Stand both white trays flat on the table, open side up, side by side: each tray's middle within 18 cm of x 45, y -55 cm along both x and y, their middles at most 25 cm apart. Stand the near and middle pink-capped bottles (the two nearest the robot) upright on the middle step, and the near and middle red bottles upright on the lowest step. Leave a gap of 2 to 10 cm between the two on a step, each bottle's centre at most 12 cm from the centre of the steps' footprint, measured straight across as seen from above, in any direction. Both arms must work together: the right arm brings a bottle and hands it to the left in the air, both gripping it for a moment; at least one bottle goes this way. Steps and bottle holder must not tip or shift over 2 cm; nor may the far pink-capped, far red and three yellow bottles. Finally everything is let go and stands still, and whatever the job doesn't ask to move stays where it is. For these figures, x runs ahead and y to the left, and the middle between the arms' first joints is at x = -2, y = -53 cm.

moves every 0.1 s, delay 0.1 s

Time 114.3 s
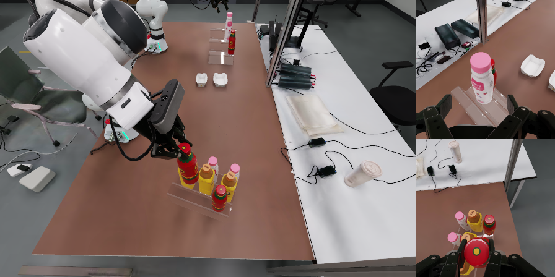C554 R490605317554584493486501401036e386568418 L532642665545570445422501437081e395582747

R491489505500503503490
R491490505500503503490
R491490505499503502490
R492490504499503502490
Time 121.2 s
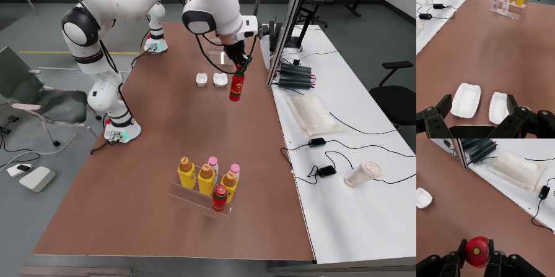C554 R540617435536587533567500426036e398569431 L505652581511570430402496480081e431583720

R507511540504491496490 L515506473501503495500
R505512542504490496490 L514505471501503495500
R504513543504490496490 L514505470500503495500
R503514547504489497490 L514507467500504496500
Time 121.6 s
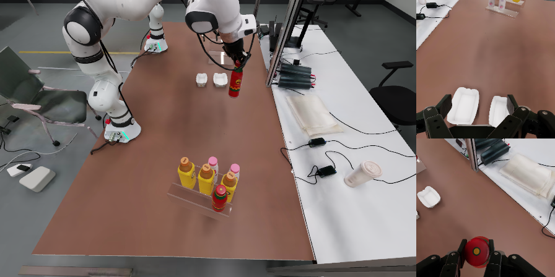C554 R539620447533587536573500432036e398569433 L506656573509571430401496483081e436585713

R503512539504491497490 L513504472499504496500
R502512541504491497490 L513504469499504496500
R501513542504490496490 L512504468498505497500
R499515546504489497490 L512507465498506497500
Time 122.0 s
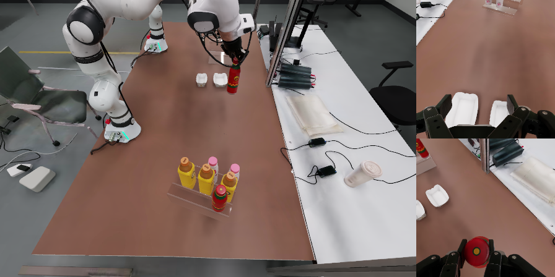C554 R538624459530587539579500439036e398569435 L507660565508572431401498486081e440587706

R500513539504491497490 L511505469498505497500
R499514541504491497490 L511507467498506497500
R498514542505491497490 L511507467498506497500
R496516546505490497490 L512508465499507497500
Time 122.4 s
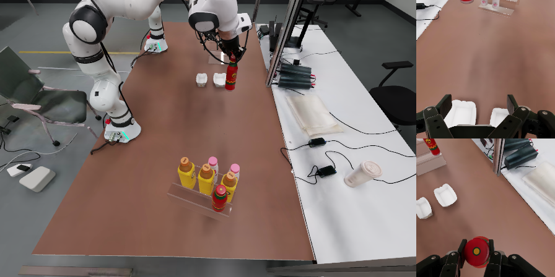C554 R535627470526588541584500446036e398569436 L507664557505572430401497490081e444590699

R497514539505492497490 L512506470499506497500
R496514539504492497490 L512505470499506496500
R495515540504491497490 L512505471499506496500
R493516544505490498490 L512506470499506496500
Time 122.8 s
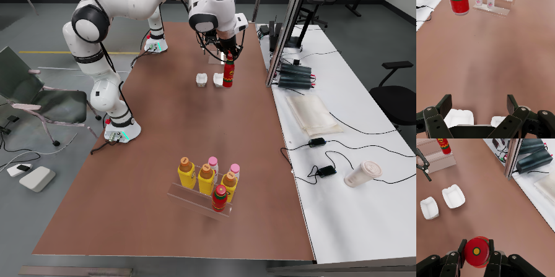C554 R532631481523587543588500453036e398569438 L507668549501571430400496495081e448595693

R495514538505492498490 L512503475499505496500
R494515539505492498490 L512499481499504496500
R493516540505492498490 L512496488499503495500
R490517544505491498490 L512494494499502495500
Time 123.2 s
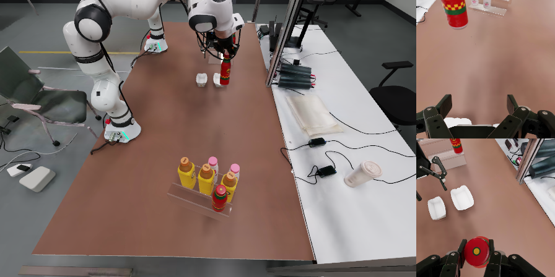C554 R529635491519587545591501459036e398569439 L507671544499571430400496497081e450599689

R492514538505492498490 L511493496499502495500
R491515538505492498490 L510493496500502495500
R490516539505492498490 L509492496500502495500
R488517542505492498490 L509493496500502495500
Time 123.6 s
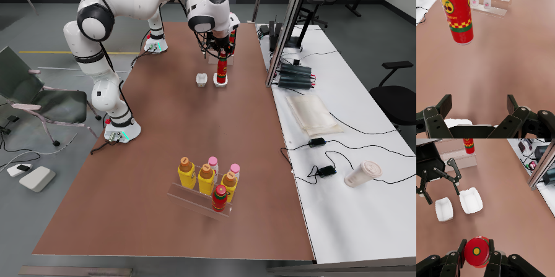C554 R523639503515587546595501467036e398569441 L508671543499571430400496498081e451600689

R491515536505493498490 L509493496500502495500
R490516538505493498490 L508493496500502495500
R488516538505492498490 L508493496500502495500
R487517539505492498490 L508493496500502495500
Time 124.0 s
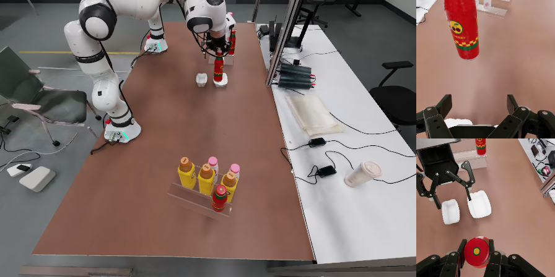C554 R519644513512587548597501474036e398570443 L508671543499571430400496498081e451600689

R489515536504493499490 L508493496500502495500
R491514532504494499490 L508493496499502495500
R493512527505495499490 L508494496500501496500
R496510522505496498490 L506495497
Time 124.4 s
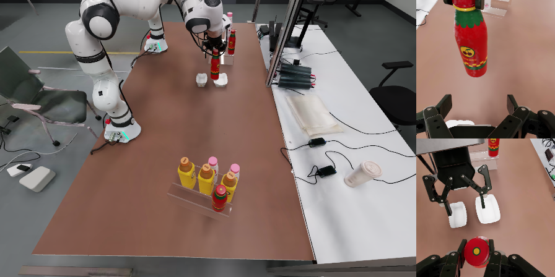C554 R513648522509587548598501481036e399570444 L509670543499571429400498499081e451600688

R497509519505497499490 L504497498
R498508517504497499490 L503497499
R498507515504498499490 L503497500
R499506515505498499490 L503497500
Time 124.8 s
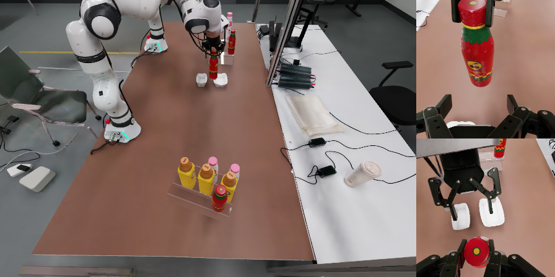C554 R511649526507587548599501484036e399570445 L509670542500571429400499499081e451600688

R500506514505498499490 L503497500
R500507514505498499490 L502498500
R501506513505498499490 L501498500
R502505511505498499490
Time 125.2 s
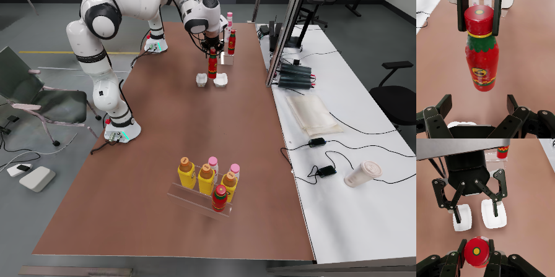C554 R509650529506587549599501486036e399570446 L510669542500571429400499499081e451600687

R503504510504499499490
R504503508504499499490 L500499502
R504503508505500499490 L500499502
R504503507505500499490 L500499502
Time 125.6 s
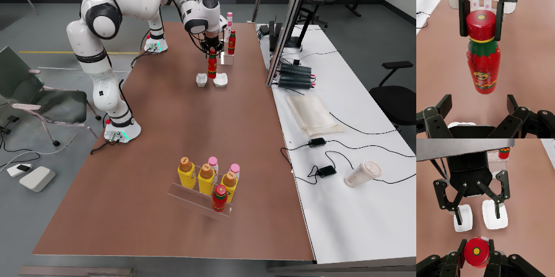C554 R509651530506587549599501486036e400570446 L510669542500571429400500499081e451600687

R504503507504500499490 L500499502
R504503507504500499490 L500499502
R504503507504500499490 L499499502
R504503507504500499490 L499499501
R504503507504500499490 L499499501
R504503507504500499490
R503503505504499499490
R502502503
R502501500
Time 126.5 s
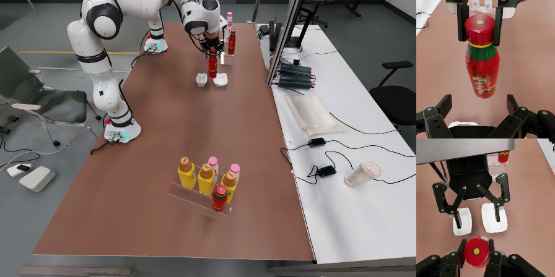C554 R510652531507586551599500486036e400570446 L510669542501571429400500499081e451600687

L498500501
R501499499 L498500501
L498500501
L498500501
L498500501
L498500501
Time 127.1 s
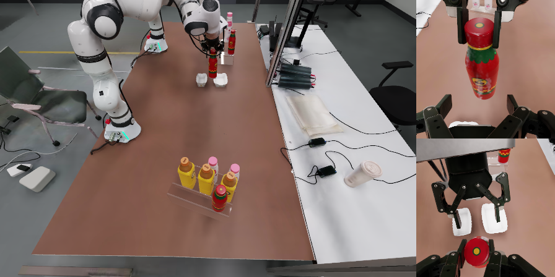C554 R510652532507585552599500487036e400571446 L511669542501571430400501499081e450600687

L498501501
L498501501
L498501501
L498501501
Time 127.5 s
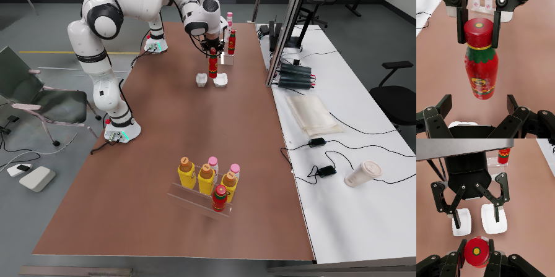C554 R510652531507585552599500487036e400571446 L511669542501571429400500499081e450600687

L498501501
L499501489
L499501478
L501501469
L503498465
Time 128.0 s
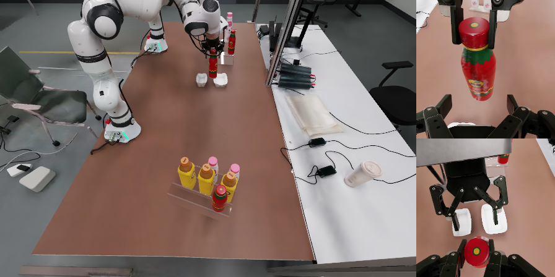C554 R510652531507585552599500487036e400571446 L509670540501571430400501500081e450600685

L505497466
L507498475499498502500
L508501480498498503500
L509503483498498503500
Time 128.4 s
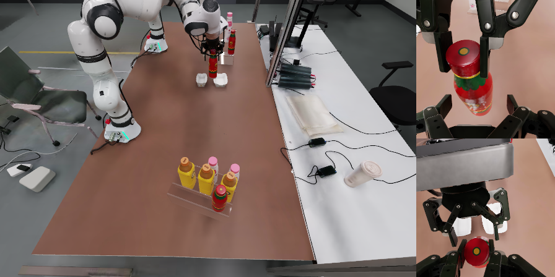C554 R510652531507585552599500487036e400571446 L508668532501572431400503501081e449601678

L508505483498498504500
L507506482498498504500
L506507480498498504500
L506507480498498504500
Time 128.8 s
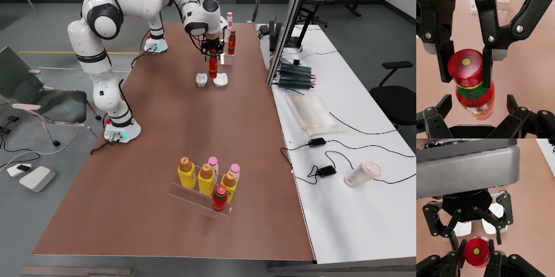C554 R510652531507585552599500487036e400571446 L509667530502572431400504501081e449601676

L506508480498498504500
L507508484498498504500
L507508487498498504500
L507509490498498504500
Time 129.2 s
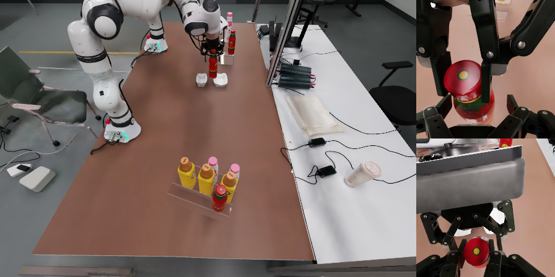C554 R510652531507585552599500487036e400571446 L509667527502572431400504501081e449602673

L507509492498498504500
L506509492498498504500
L506509492498498504500
L506509492498498504500
L506508492498498504500
L506508492498498504500
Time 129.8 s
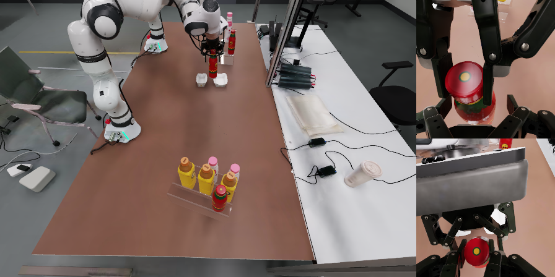C554 R510652531507585552599500487036e400571446 L509667526502572430400503501081e449603673

L505508493498499504500
L503508493499499503500
L502508494499499503500
L502507494499499503500
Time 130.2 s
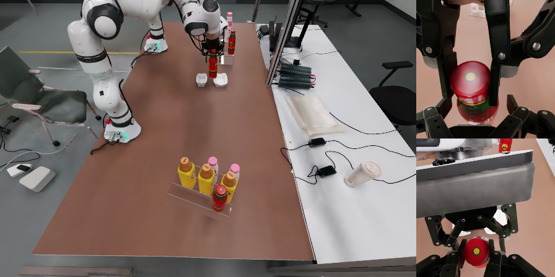C554 R510652531507585552599500487036e400571446 L510668526502572430400502500081e449604672

L502507494499499503500
L502507495499499503500
L502507495499499503500
L502507495499499503500
L502507494499499503500
L502507494499499503500
L502507494499499503500
L502507495499499503500
L502507495499499503500
L503506495
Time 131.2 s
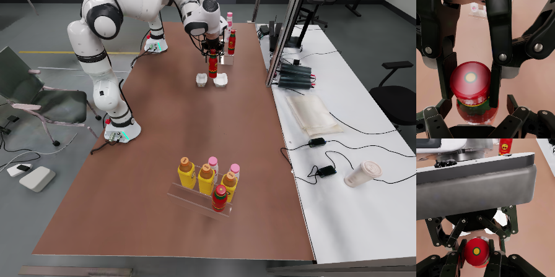C554 R510652531507585552599500487036e400571446 L510668526501572430400501500081e449604672

L502505495
L502504496
L501504496
L501504497
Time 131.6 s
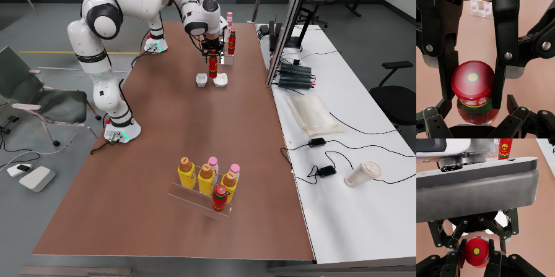C554 R510652531507585552599500487036e400571446 L510668525501571430400501500081e450605672

L501504497
L501504497499500501460
L501504497499500501460
L501504497499500501460
L501504497499500501474
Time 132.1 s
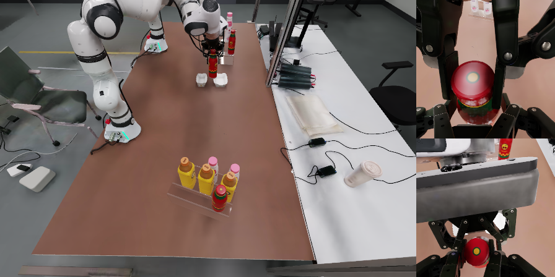C554 R510652531507585552599500487036e400571446 L510668525501572430400501500062e450605672

L501504497499499501481
L502504497499499501481
L502503497499499501482
R500498501 L502502498
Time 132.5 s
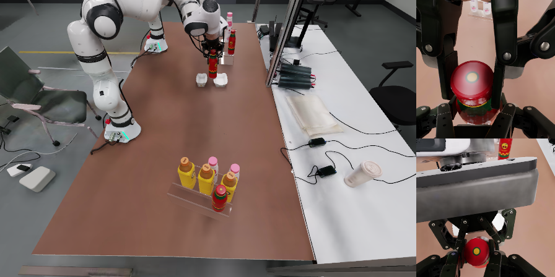C554 R510652531507585552599500487036e400571446 L510669525500571430400500500058e450605672

R500498501 L502502498
R500498501 L502502498
R500498501 L502502498
R500498501 L502502498
R500498501 L502502498
R500498502 L502502499
R500498502 L502502499
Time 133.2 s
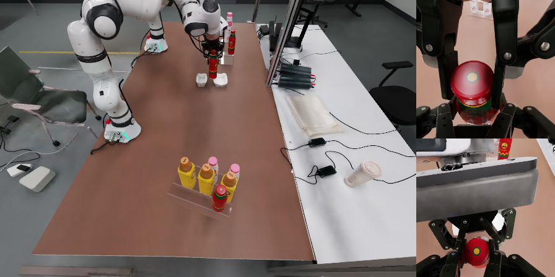C554 R510652531507585552599500487036e400571446 L510669525500571430400500500058e450606672

R499498503 L501502500
R499498503 L501502501
R499498503 L501502501
R499498503 L501502501
R499498503 L501502501
R499498503 L501502501
R499498503 L501502501
R499498503 L501502501
R499498503 L501502501
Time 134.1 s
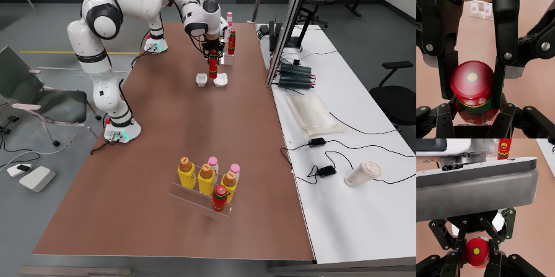C554 R510652530507585552599500487036e400571446 L510669524500571429400500499058e451607671

R499498503500500500525 L501502501
R499498503500500500526 L501502501
R499498503500500500525 L501502501
R499499502500500501520
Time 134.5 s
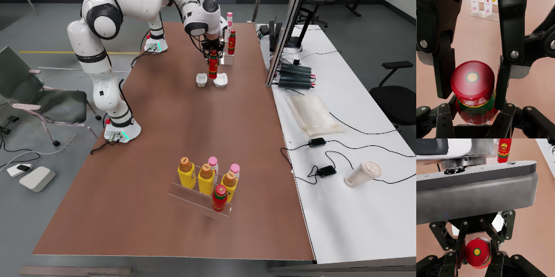C554 R510651531507585553599499487048e400570446 L510670524500571430400499499058e451607671

R498507497499501502507 L501494500
R499513494499501503500 L501487499499501497490
R500515494498501503500 L500485499499501496490
R500516494498501503500 L498487499500502497490
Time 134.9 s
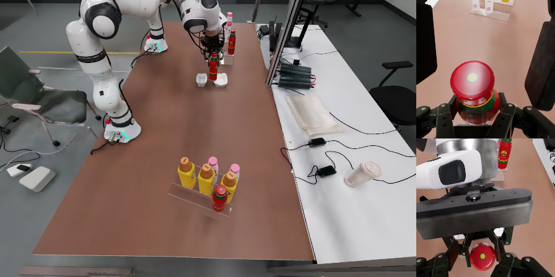C554 R510648533508584553599498487061e399570446 L511672525500571429400497498058e452609671

R500516494498501503500 L496490500500502497490
R500516494498501503500 L496491501501502498490
R500516494498501503500 L496492501501502498490
R500516493498500503500 L496492501501502498490
R500516494498500502500 L496492501501502498490
R500516494498500502500 L496492501501502498490
R501504484498502502500 L496492516
R501493474498503502500 L496492530
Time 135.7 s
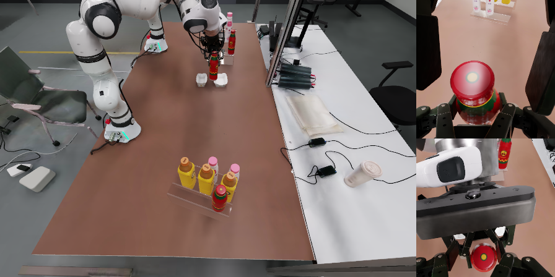C554 R510648533508584554599498487062e399570446 L511671524500570429400498498058e452609671

R501487468498504503500 L496495539501501498490
R506491459498508503500 L494498550501498499490
R512499454498513503500 L492500556501496499490
R516509451498516503500 L489501559501495499490
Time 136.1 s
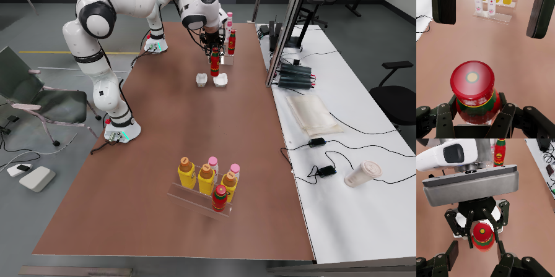C554 R511641528511583554598498482062e396569444 L514668532502570428400500497058e452605679

R512516459497513503500 L487502547502496500490
R512520459497514502500 L487501548502494501490
R514521459497516502500 L488499548502492501490
R515521455497518501500 L489497552501489502490
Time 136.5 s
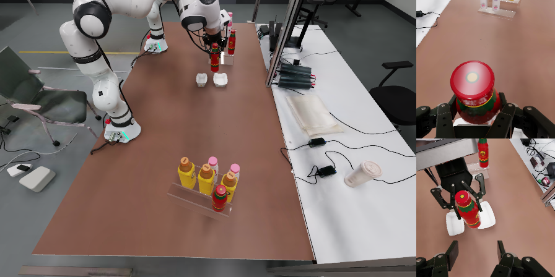C554 R515639518517583553595500469062e393568442 L514668545506570429400502493058e449598689

R512520460496514501500 L490498544501490502490
R511519458496514501500 L490499548502489502490
R511519456495516501500 L491500550502488502490
R513520451495518501500 L492499554501487502490
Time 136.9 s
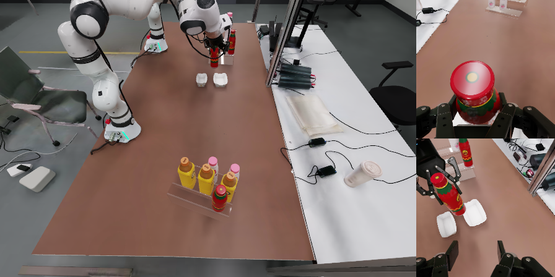C554 R519640511524583551590502456062e392568441 L513667557512570429401502485058e445592697

R509520457495514501500 L493500546501489502490
R508520456495514501500 L494500548502488502490
R509520454494515501500 L494500550502487502490
R510521451494518501500 L495498553502486502490
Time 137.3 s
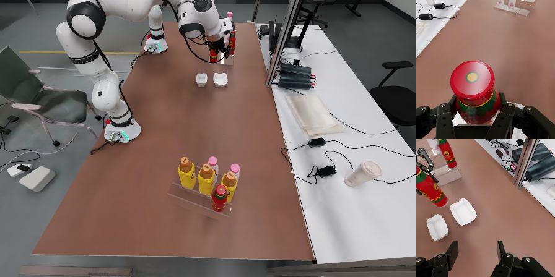C554 R523641502530582548582502443062e390567440 L513666569517569430403501477058e439586705

R507520458494514501500 L495499545502488501490
R506520457495514501500 L496501547502487501490
R506520455495515501500 L497501549502486501490
R508520450495517502500 L497500552502485501490
